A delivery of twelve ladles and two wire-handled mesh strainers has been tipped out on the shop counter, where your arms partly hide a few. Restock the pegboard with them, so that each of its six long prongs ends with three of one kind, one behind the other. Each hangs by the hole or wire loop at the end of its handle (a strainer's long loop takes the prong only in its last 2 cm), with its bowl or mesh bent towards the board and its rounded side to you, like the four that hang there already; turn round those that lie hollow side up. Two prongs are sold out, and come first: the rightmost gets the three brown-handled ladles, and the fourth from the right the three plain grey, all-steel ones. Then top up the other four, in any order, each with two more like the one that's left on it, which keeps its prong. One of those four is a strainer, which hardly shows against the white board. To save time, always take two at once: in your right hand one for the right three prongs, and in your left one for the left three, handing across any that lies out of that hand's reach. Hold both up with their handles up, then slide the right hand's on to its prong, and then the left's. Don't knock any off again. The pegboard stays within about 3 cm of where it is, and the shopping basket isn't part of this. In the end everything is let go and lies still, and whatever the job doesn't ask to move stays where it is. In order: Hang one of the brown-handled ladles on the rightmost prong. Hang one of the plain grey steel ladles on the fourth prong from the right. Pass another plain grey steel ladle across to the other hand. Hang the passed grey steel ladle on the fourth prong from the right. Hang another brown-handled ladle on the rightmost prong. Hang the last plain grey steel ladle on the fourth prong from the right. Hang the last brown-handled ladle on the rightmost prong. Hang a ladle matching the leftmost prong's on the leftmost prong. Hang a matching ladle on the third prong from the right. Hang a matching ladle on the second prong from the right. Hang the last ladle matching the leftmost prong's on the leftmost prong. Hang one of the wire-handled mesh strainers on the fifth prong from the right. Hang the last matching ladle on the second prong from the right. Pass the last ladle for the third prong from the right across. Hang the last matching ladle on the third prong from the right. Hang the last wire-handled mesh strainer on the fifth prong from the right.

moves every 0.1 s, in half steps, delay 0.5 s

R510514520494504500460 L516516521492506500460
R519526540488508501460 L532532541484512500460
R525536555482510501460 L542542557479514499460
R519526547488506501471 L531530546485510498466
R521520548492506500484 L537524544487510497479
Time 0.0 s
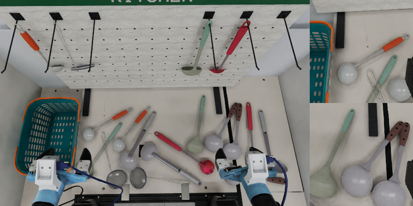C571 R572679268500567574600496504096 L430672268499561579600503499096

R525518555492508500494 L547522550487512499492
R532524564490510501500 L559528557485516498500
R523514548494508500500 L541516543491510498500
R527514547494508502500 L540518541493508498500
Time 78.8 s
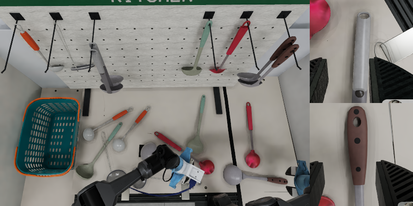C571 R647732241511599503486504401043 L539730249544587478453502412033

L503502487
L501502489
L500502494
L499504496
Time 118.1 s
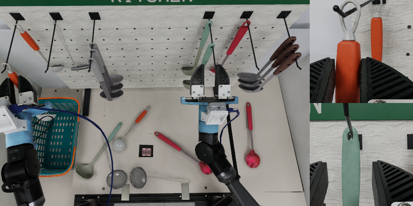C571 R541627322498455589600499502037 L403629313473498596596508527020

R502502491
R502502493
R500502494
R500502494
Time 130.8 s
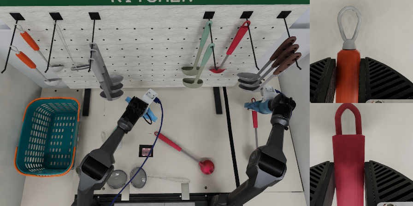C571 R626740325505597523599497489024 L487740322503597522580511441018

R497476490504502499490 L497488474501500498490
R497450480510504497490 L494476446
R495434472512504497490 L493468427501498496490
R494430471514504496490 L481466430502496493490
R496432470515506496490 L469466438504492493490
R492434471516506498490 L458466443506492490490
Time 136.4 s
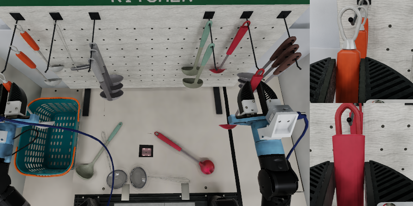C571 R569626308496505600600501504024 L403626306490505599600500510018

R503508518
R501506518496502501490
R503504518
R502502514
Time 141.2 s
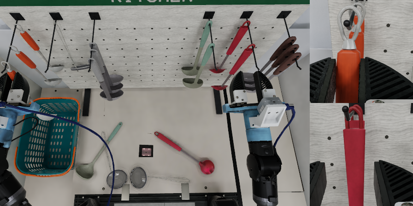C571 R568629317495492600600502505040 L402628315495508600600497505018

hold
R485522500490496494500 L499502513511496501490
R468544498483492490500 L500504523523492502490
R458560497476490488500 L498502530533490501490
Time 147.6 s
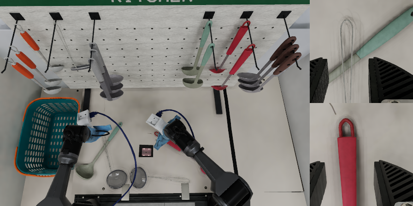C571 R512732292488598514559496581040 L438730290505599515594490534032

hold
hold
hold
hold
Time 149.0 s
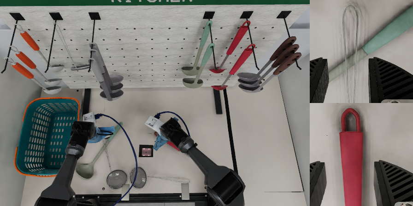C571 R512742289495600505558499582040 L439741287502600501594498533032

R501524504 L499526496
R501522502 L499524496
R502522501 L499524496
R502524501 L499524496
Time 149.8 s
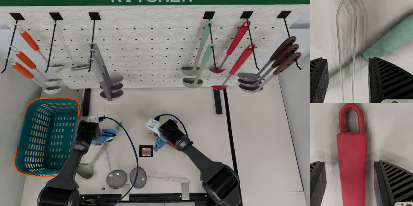C571 R513751288497600502558500582040 L440750285501600496594500533032

R502506501 L499508496
R502506501 L499506496
R502506501 L499504498
L499504498
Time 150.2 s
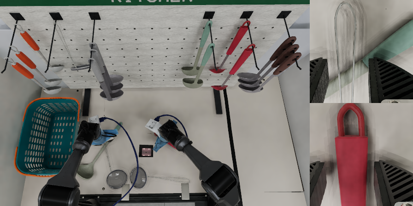C571 R513753288497600502558500582040 L440752285501600497594500533032

L499504498
L499504498
L499504498
L499504498
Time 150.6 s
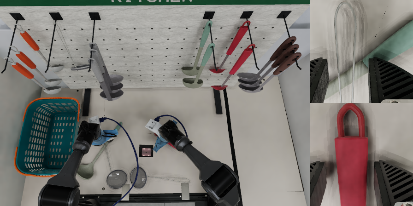C571 R513754288497600502558500582040 L440753285501600497594500533032

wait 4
L499502498
L499502496
R500500500499500498460 L499504496498500499468
R500498500499500498460 L499504498498500499468
R500498500499500498474 L497502495496500501482
R500498500499500498477 L494502493496500501491
R500498500499500498477 L494502493496500501491
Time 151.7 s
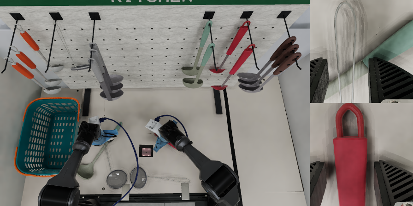C571 R513754289497600502557500582040 L440753285501600497594500533032

R498498501500500500477 L494502493496502501491
R500470500 L494474493498500501491
R500442500503500503490 L495444495500500500491
R502420499505500503490 L497420497504500501491
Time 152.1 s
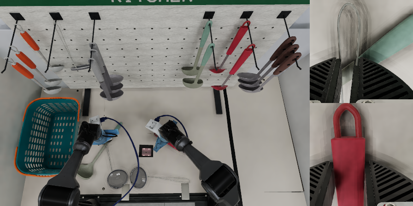C571 R513754289497600502557500582024 L442753286502600499594498533010

R502406499507500504490 L504400507512502499491
R499430498505500505490 L509418518515500496491
R502458499 L511444518514500496491
R503480497 L511466518512500497491
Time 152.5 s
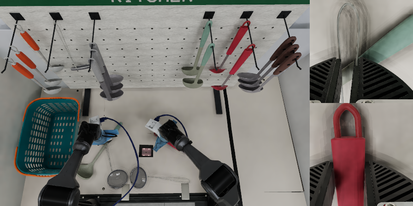C571 R513753289497600502557500582024 L441753285502600496594500533010

R501486498 L513472517511500495491
R501486498 L512470520511500495491
R501486498 L512472520512500497491
R500488500 L510476516510500497491
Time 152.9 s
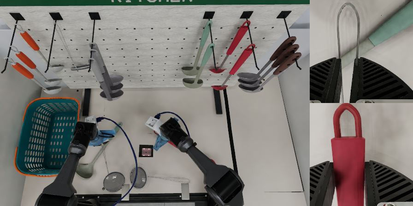C571 R513742289495600504557499582024 L439743283500600495594501533010

R500492500 L508484508505500497491
R500496500 L505492505
L504498501
hold
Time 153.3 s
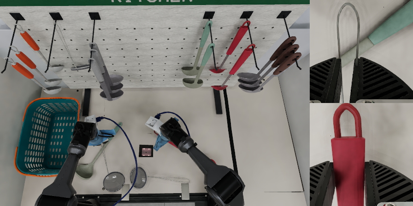C571 R513741289495600504557499582024 L439742284500600497594501533010

hold
hold
hold
hold
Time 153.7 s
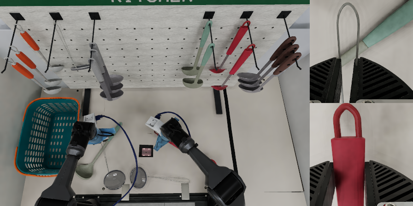C571 R513740289495600505557499582024 L440740285501600500594499533009

R518458512512508505490 L494462510515504502491
R535418524522518513490 L487426520530506504491
R552390532530524519490 L483400527541508506491
R563386535532526518490 L479392530544508509491
R566390530531526516490 L477392531544508509491
R564392528534526518490 L477392531544508511491
R563394527534526518490 L479392530544510511491
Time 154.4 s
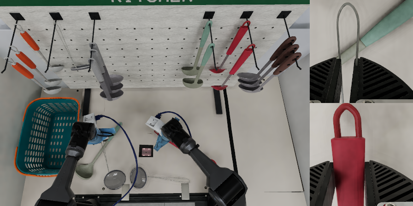C571 R514736290492599508559498581024 L440737286502600504594497533010

R563394527536524519490 L482390532546508510491
R559394528538524519490 L484388533548508510491
R559392528538524519490 L484386533548508510491
R559392528538526519490 L486382531548508510491
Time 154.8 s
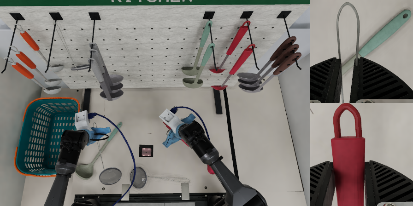C571 R523716294484595527571492570024 L438719290500596527596492527010

R559390528538526519490 L487380528548508510491
R557384528541524520490 L486376526549506512491
R557380528543524522490 L486374525551506511491
R556380524543524522490 L487372520551506511491
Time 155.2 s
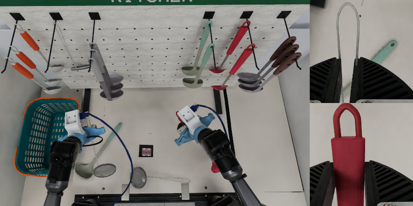C571 R533697297479585547581488558024 L435702294498587549597491521010

R556378522543524522490 L488370518551506511491
R555378520543524522490 L490368515551504511491
R555378518543524522490 L490366515551504511491
R554376515543522522490 L489364513551504513491
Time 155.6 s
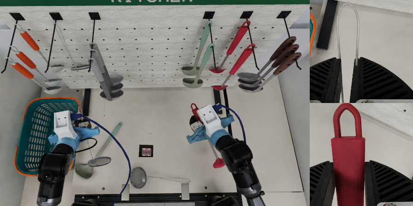C571 R543680300479573566589487543024 L433684297496573569598491515010

R555376512543522522490 L490364511551504513491
R556374510545522521490 L492362508551502513491
R558374507545522521490 L494360508551502513491
R546386508538518517490 L495376512540500510491
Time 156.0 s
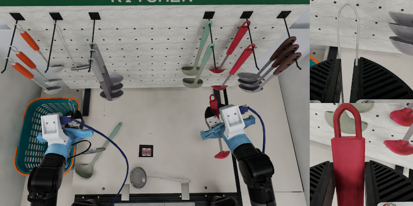C571 R553662303483555582596489527024 L432665299496553585599492509010

R532396512530512513490 L497394513529500509491
R517412518519506507490 L497416521518500505491
R508428529512504505490 L497436528509500504491
R501462529 L498464523
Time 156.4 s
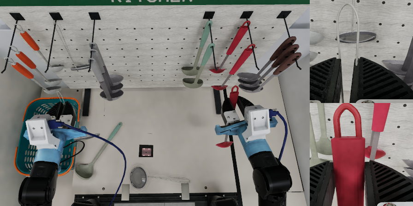C571 R563645304491535593599495512024 L431645301496530595600496505010

R500488523 L500486516
R501500518 L501498512
R502502516 L501500510
R502498514 L501498510
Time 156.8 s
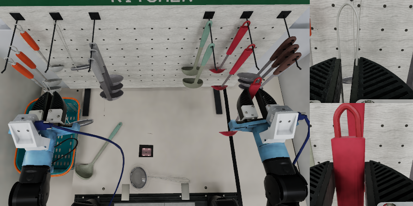C571 R569628304495520598600500505024 L431628302495514599600499505010

R502498514 L500496506
R501498512 L499496504
R500496508 L501494502
R501494504 L500494500
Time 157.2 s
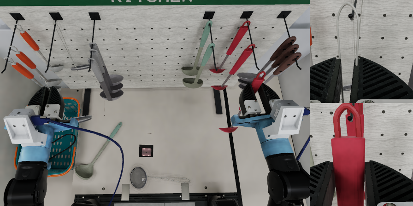C571 R569625306496520598600502504024 L430625304496514599600500505010

R499494502 L500496500
R498496501
hold
hold
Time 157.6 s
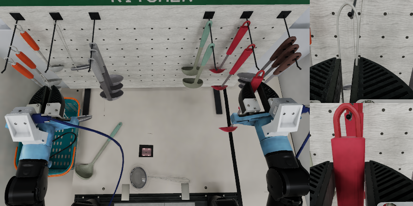C571 R569626307496521598600502504024 L430626305495515599600500505010

hold
R499502502
R500504506498498499490
R500504508
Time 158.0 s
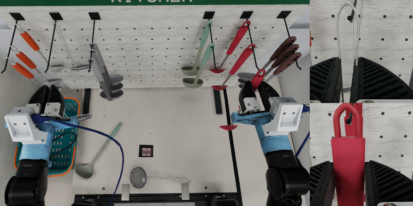C571 R569625308496519598600502504024 L431625305496514599600500505010

R499504511
R498506509
R500504508
R500504508498500501490
R498504509
R499504511
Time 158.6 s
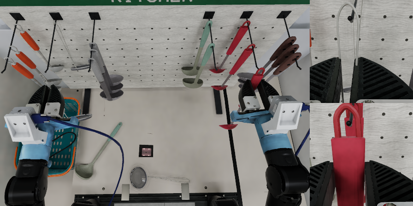C571 R569625309496520598600501504024 L430625305495514599600500505010

R501504512498500501490
R500504515
R500506515496500499490
R498504515
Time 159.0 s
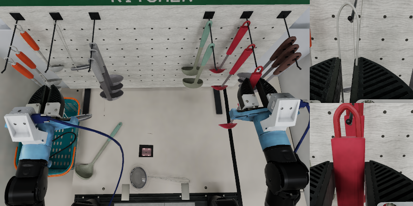C571 R568626310496521598600501504024 L430625305495514599600500505010

R500504515
R501506510
R501506510
R501504512
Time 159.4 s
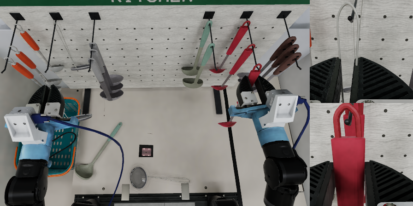C571 R568627313496522598600501504024 L430625305495514599600500505010

R501504510
R502504506
hold
hold
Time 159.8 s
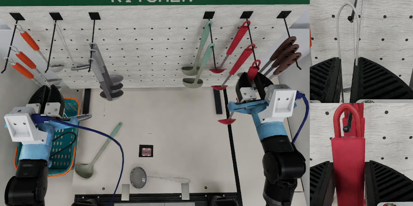C571 R568627315496522597600501504024 L430625305495514599600500505010

hold
hold
hold
hold
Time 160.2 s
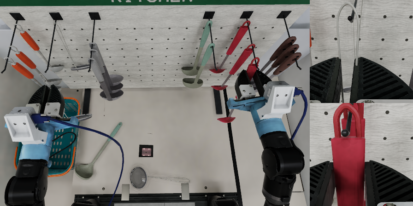C571 R568628317496523597600501504024 L430625305495514599600500505010

R499504513513500501490 L501500504
R500504525530500502490 L500502508
R499502533542500503490 L499502511498500501491
R501492533548500502490 L500504515
R499488519535500501490 L502504514
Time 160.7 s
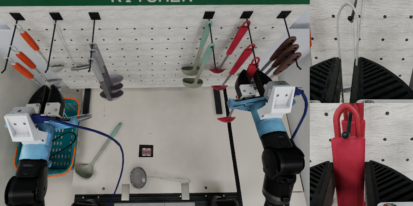C571 R568627317496522597600501504024 L430625305495514599600500505010

R499486504521500501490 L501504512
R498488494508498500518 L501502512498500501491
R498488492504498501518 L501500512
R498492469504500501514 L502502514
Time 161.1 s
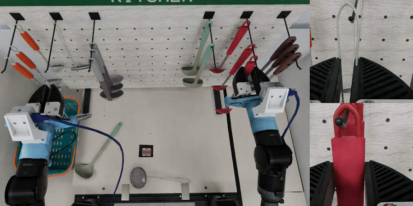C571 R568630322496509600600502504024 L430625305495514599600500505010

R501494450 L500504515498498501491
R501498456 L501502512
R498506461 L499500511
R497514468 L501500510498500499491
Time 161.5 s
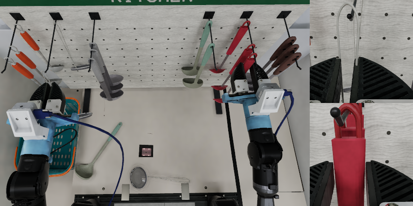C571 R568630325495499600600501505033 L430626307495515599600500505010

R498516469 L503500510
R499516471 L502502508
R497516482 L501506512
R498518492494498500500 L502506516
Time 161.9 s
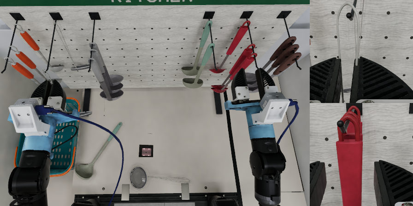C571 R569627318496496600600502504041 L430627309494516598600501506010

R498520501494498500500 L502504514
R496522501494498500500 L502500516
R499520502494500500500 L500496516498500501491
R501518502494500500500 L500494516
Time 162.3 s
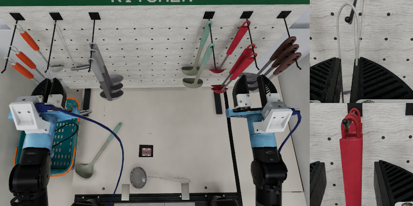C571 R569626313496494600600502504041 L430627311494516598600501506010

R500514500 L501498510
R498510501 L501502504
R498506501 L501504502
hold
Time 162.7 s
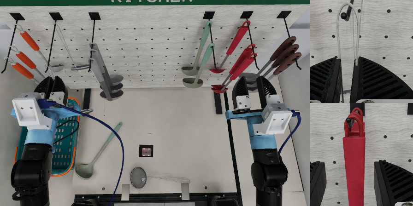C571 R568627312495494600600502505041 L430628313494518598600500506010

hold
hold
L501504520508500500491
L501502541521502501491
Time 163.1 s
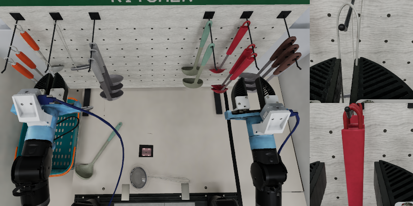C571 R568628312495497600600502505041 L430627315494517598600500506010

L501502556529502500491
L500502560531502500491
L500500562533502499491
L500500560533502499491
L500500539522502498491
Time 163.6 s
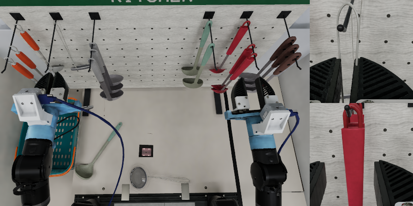C571 R568629312495497600600502505041 L431628316495516599600501505010

L503498518512502499491
L503496503506502500524
L502496499504502499524
L502500499502502499517
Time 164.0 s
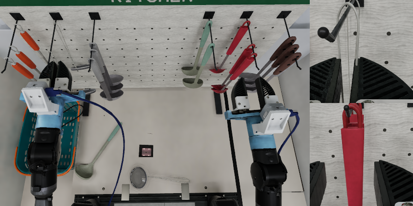C571 R569629312496497600600502505041 L430629326496500600600500504010

hold
L500504500
hold
hold
